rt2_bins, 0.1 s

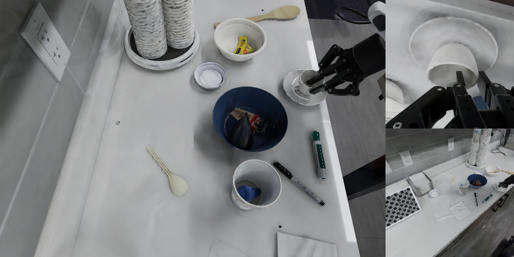R 458 -95 58, 54 -1 -84, -18 98 -12, 24. Camera 748 307 573, 3 -45 -89, -100 -5 0

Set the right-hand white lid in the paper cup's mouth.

0 128 128 128 128 128 128 186
